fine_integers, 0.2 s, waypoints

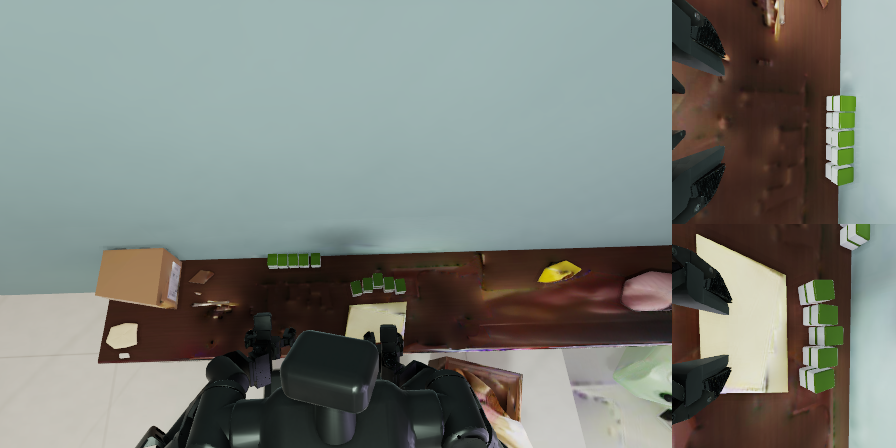R 217 -161 30, 58 -2 -81, -2 -100 1, 51. L 245 200 73, 52 -1 -85, -1 -100 0, 82. Camera 72 -7 1395, 38 -1 -93, -5 -100 -1
21731,-16051,2966,29753,-324,9588,5132,24529,19990,7338,30219,-181,8501,8240

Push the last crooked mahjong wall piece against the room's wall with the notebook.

18200,-16164,2853,29622,-228,10180,5060,24514,19981,7346,30213,-183,8502,8240
